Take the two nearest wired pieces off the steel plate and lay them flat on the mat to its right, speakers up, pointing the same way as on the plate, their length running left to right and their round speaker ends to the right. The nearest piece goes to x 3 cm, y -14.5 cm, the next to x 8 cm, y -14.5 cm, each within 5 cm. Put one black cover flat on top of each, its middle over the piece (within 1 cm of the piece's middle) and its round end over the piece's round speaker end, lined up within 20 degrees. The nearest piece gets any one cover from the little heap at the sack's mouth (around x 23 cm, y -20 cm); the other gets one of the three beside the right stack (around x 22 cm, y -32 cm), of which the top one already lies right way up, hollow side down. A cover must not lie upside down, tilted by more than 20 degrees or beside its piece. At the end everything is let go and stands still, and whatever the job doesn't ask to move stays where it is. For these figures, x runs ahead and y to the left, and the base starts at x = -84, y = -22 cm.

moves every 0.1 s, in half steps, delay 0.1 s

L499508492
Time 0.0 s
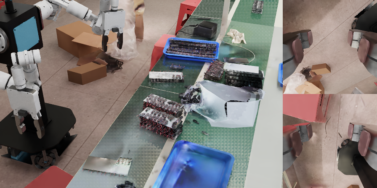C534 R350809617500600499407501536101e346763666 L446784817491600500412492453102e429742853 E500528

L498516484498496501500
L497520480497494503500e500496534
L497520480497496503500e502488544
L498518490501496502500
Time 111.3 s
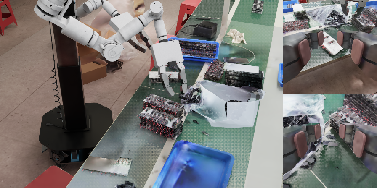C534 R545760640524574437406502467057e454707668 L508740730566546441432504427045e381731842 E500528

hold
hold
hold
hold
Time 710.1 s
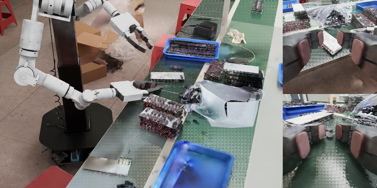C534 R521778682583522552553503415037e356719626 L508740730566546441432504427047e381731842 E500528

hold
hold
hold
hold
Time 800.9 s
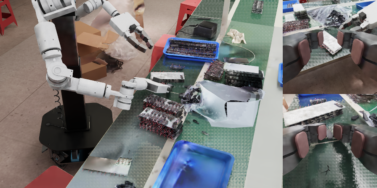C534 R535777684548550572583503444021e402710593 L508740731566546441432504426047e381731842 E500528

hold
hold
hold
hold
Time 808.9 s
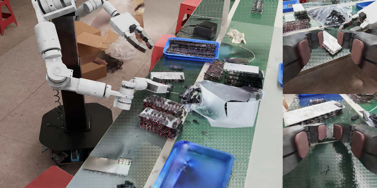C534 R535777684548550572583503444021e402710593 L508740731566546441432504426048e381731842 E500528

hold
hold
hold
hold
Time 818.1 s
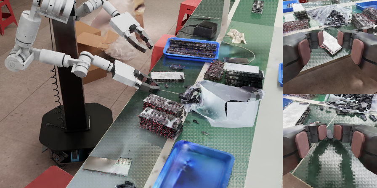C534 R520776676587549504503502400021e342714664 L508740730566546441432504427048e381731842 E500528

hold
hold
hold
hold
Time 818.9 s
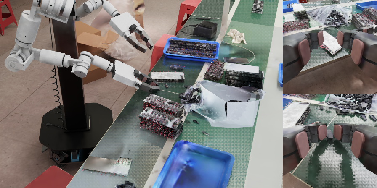C534 R520776676587549504503502400021e342714664 L508740730566546441432504427047e381731842 E500528

hold
hold
hold
hold
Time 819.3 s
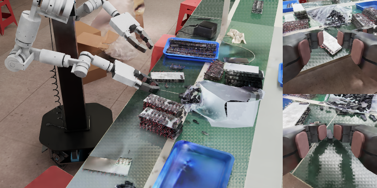C534 R520776676587549504503502400021e342714664 L508740730566546441432504427047e381731842 E500528

hold
hold
hold
hold
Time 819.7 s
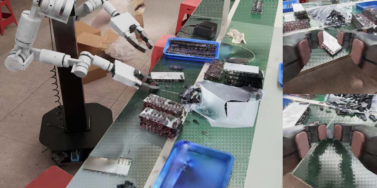C534 R520776676587549504503502400021e342714664 L508740730566546441432504427047e381731842 E500528

hold
hold
hold
hold
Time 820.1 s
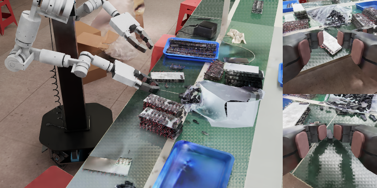C534 R520776676587549504503502400021e342714664 L508740730566546441432504427047e381731842 E500528

hold
hold
hold
hold
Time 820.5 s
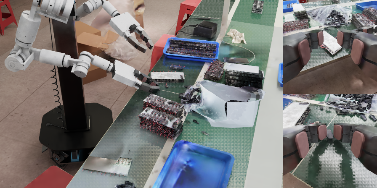C534 R520776676587549504503502400021e342714664 L508740730566546441432504427046e381731842 E500528

hold
hold
hold
hold
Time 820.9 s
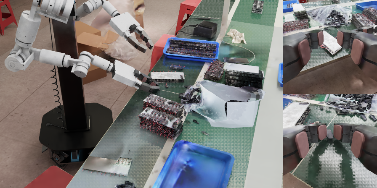C534 R520776676587549504503502400021e342714664 L508740730566546441432504427046e381731842 E500528

hold
hold
hold
hold
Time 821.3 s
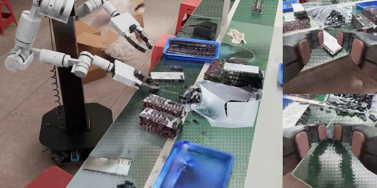C534 R520776676587549504503502400021e342714664 L508740730566546441432504427045e381731842 E500528

hold
hold
hold
hold
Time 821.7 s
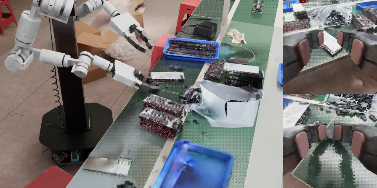C534 R520776676587549504503502400021e342714664 L508740730566546441432504427045e381731842 E500528

hold
hold
hold
hold
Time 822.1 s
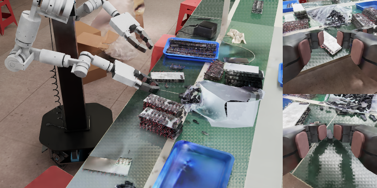C534 R520776676587549504503502400021e342714664 L508740730566546441432504427045e381731842 E500528

hold
hold
hold
hold
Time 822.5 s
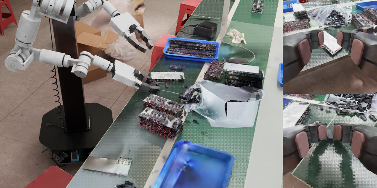C534 R520776676587549504503502400021e342714664 L508740730566546441432504427045e381731842 E500528

hold
hold
hold
hold
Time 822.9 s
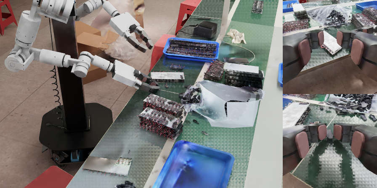C534 R520776676587549504503502400021e342714664 L508740730566546441432504427045e381731842 E500528

hold
hold
hold
hold
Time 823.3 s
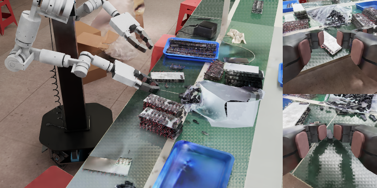C534 R520776676587549504503502400021e342714664 L508740730566546441432504427045e381731842 E500528

hold
hold
hold
hold
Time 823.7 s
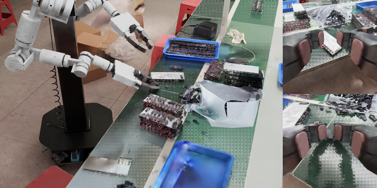C534 R520776676587549504503502400021e342714664 L508740730566546441432504427046e381731842 E500528

hold
hold
hold
hold
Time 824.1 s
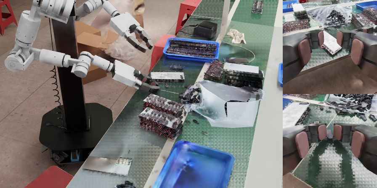C534 R520776676587549504503502400021e342714664 L508740730566546441432504427045e381731842 E500528

hold
hold
hold
hold
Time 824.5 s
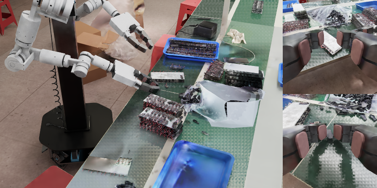C534 R520776676587549504503502400021e342714664 L508740730566546441432504427046e381731842 E500528

hold
hold
hold
hold
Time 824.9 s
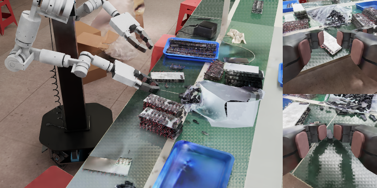C534 R520776676587549504503502400021e342714664 L508740730566546441432504427046e381731842 E500528

hold
hold
hold
hold
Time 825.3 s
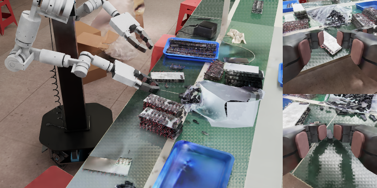C534 R520776676587549504503502400021e342714664 L508740730566546441432504427046e381731842 E500528

hold
hold
hold
hold
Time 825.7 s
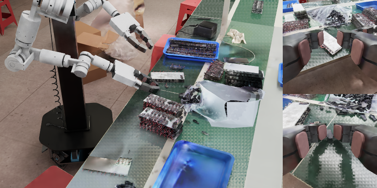C534 R520776676587549504503502400021e342714664 L508740730566546441432504427047e381731842 E500528

hold
hold
hold
hold
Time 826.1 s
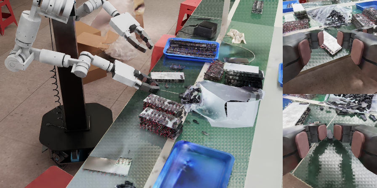C534 R520776676587549504503502400021e342714664 L508740730566546441432504427046e381731842 E500528

hold
hold
hold
hold
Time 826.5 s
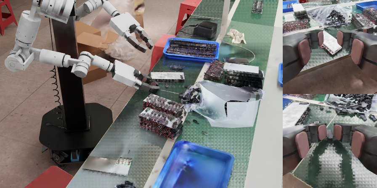C534 R520776676587549504503502400021e342714664 L508740730566546441432504427047e381731842 E500528

hold
hold
hold
hold
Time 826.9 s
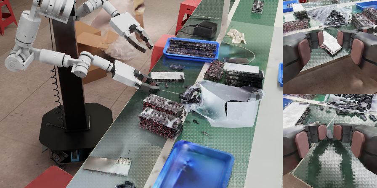C534 R520776676587549504503502400021e342714664 L508740730566546441432504427048e381731842 E500528

hold
hold
hold
Re500498512
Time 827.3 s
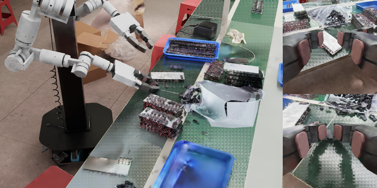C534 R520776676587549504503502400021e342713665 L508740730566546441432504427048e381731842 E500528

Re500498512
hold
hold
hold
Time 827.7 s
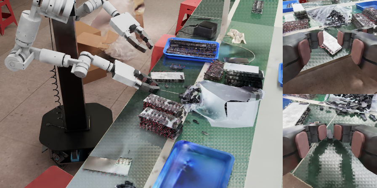C534 R520776676587549504503503400021e342713666 L508740730566546441432504427048e381731842 E500528

hold
hold
hold
hold
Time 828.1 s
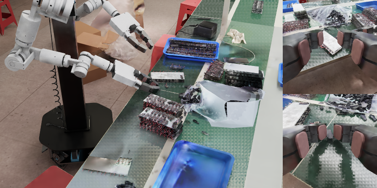C534 R520776676587549504503502400021e342713666 L508740730566546441432504427047e381731842 E500528

hold
hold
hold
hold
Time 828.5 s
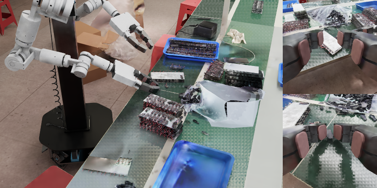C534 R520776676587549504503502400021e342713666 L508740730566546441432504427047e381731842 E500528

hold
hold
hold
hold
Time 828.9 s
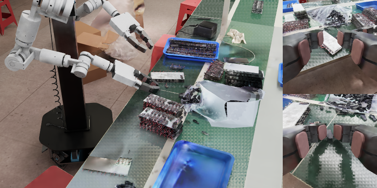C534 R520776676587549504503502400021e342713666 L508740730566546441432504427047e381731842 E500528

hold
hold
hold
hold
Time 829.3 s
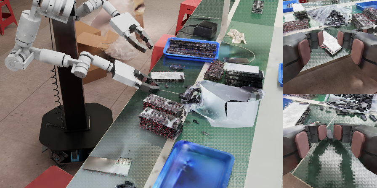C534 R520776676587549504503502400021e342713666 L508740730566546441432504427047e381731842 E500528

hold
hold
hold
hold
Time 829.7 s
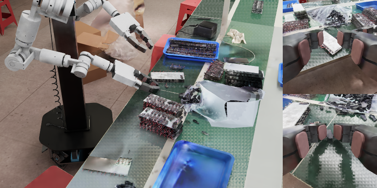C534 R520776676587549504503502400021e342713666 L508740730566546441432504427046e381731842 E500528

Re500498512
Re500498512
R500504500e500498514
R500506500e501498508
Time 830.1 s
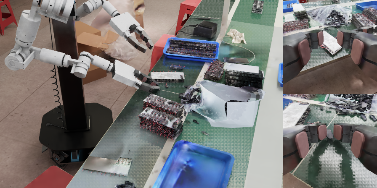C534 R520776676587549504503502400021e342713667 L508740730566546441432504427046e381731842 E500528

R498506500
hold
R500500500500502500519
R500500500500502500519
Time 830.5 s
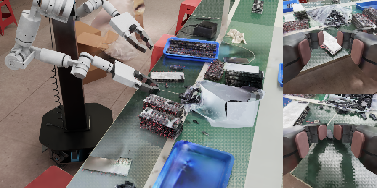C534 R520777676587549504503502400027e342713668 L508740730566546441432504427046e381731842 E500528

R500500502500500500505e502502496
Re501504492
hold
hold
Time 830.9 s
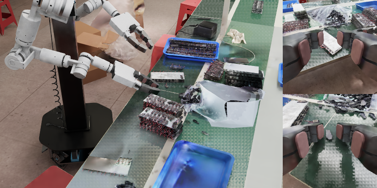C534 R520777675587549503502502400039e342713668 L508740730566546441432504427045e381731842 E500528

hold
hold
hold
hold
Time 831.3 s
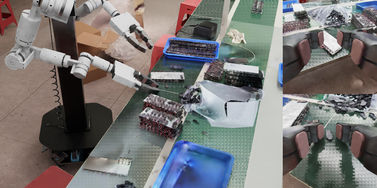C534 R520777675587549503502502400039e342713668 L508740730566546441432504427045e381731842 E500528

hold
hold
hold
hold
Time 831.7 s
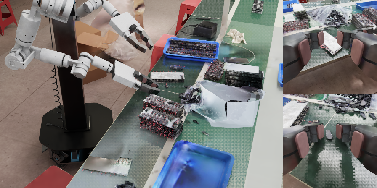C534 R520777675587549503502502400039e342713668 L508740730566546441432504427045e381731842 E500528

hold
hold
hold
hold
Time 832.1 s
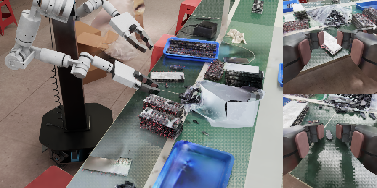C534 R520777675587549503502502400039e342713668 L508740730566546441432504427045e381731842 E500528

hold
hold
hold
hold
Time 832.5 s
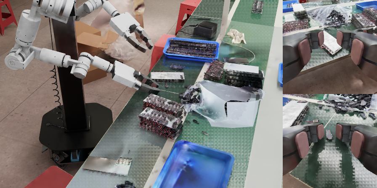C534 R520777675587549503502502400039e342713668 L508740730566546441432504427045e381731842 E500528

hold
hold
hold
hold
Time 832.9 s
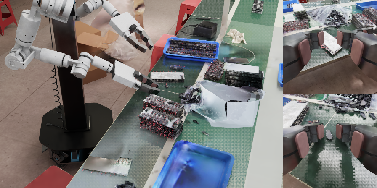C534 R520777675587549503502502400039e342713668 L508740730566546441432504427046e381731842 E500528

hold
hold
hold
hold
